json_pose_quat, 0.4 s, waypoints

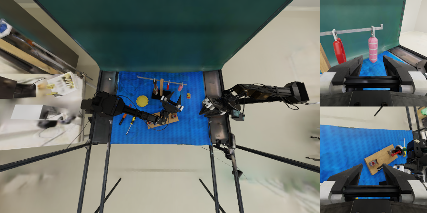R -96 -254 269, -48 54 -69, 19 84 51, 44. L 44 -105 228, 88 -48 0, -48 -88 -1, 40. Camera -158 7 802, 20 0 -98, 1 -100 0
{"right": {"position": [-0.096, -0.254, 0.269], "rotation": [0.270, -0.021, -0.919, -0.286], "gripper": 0.044}, "left": {"position": [0.044, -0.105, 0.228], "rotation": [0.171, 0.684, -0.180, 0.686], "gripper": 0.040}}

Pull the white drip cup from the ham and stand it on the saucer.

{"right": {"gripper": 0.045}, "left": {"position": [0.046, -0.095, 0.338], "rotation": [0.313, 0.529, -0.212, 0.760], "gripper": 0.048}}
